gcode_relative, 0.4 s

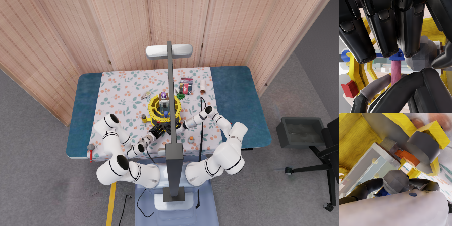R 373 12 77, 77 58 -27, -59 47 -66, 45, tips -9 93 126, -21 129 150, -26 82 95, -39 82 75, -57 86 66. L 374 51 113, 87 -34 34, 37 1 -93, 14, tips 13 96 109, 38 118 138, 39 81 90, 54 82 79, 65 87 60. Camera -183 14 1245, 48 -2 -88, -6 -100 -2

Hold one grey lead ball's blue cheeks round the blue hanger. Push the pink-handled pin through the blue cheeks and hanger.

T1 G91 G1 X0.8 Y-0.4 Z-0.2 A0.0 B-0.1 C0.3 S58.1
T1 M100 (thumb) -0.4 -1.2 1.5
T1 M100 (index) 0.1 3.5 0.4
T2 G91 G1 X-0.1 Y-1.3 Z0.2 A-0.1 B-0.5 C0.0 S28.0
T2 M100 (thumb) 1.2 -1.2 3.0
T2 M100 (index) 0.1 3.6 1.2
